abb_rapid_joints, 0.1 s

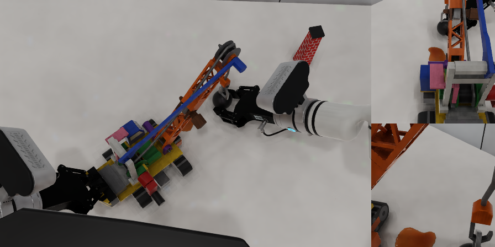R joints 38 93 21 40 1 29 -122, 438 -134 23, 46 61 -64, 80 -60 0, 41. L joints -2 -84 -47 -116 -42 41 185, 261 109 98, 36 -50 -79, -80 -60 2, 12. Camera 97 -34 756, 38 -2 -93, -4 -100 0
T_ROB_R: MoveAbsJ [37.7,92.6,21.0,40.4,0.8,29.2,-121.7], vmax, fine, tool0;
T_ROB_R: g_MoveTo 41.4;
T_ROB_L: MoveAbsJ [-2.4,-83.6,-46.9,-116.4,-42.2,40.8,184.6], vmax, fine, tool0;
T_ROB_L: g_MoveTo 12.0;

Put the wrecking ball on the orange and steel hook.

T_ROB_R: MoveAbsJ [37.8,93.2,20.9,39.1,0.8,30.0,-121.8], vmax, fine, tool0;
T_ROB_R: g_MoveTo 32.1;
T_ROB_L: g_MoveTo 0.0;
